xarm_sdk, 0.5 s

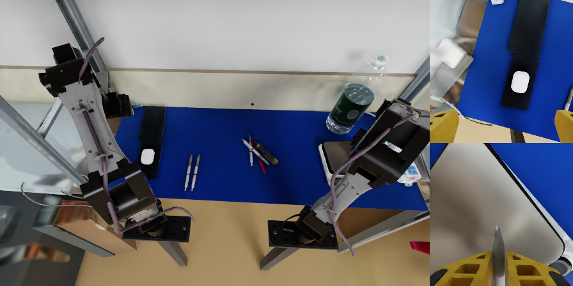R 265 -446 65, 4 -3 -100, -67 -74 0, 8. L 241 353 278, 40 10 -91, 26 -97 0, 76. Camera -198 32 828, 54 3 -84, 5 -100 -1
right.set_servo_cartesian([264.9, -445.6, 65.3, -179.9, -3.0, -42.1])
right.set_gripper_position(77)
left.set_servo_cartesian([241.2, 353.3, 278.1, 179.8, -24.1, 14.9])
left.set_gripper_position(684)

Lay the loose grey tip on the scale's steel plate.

right.set_servo_cartesian([255.7, -443.0, 46.7, -179.8, -0.3, -41.4])
right.set_gripper_position(25)
left.set_servo_cartesian([241.2, 353.3, 278.2, 179.8, -24.1, 14.9])
left.set_gripper_position(695)
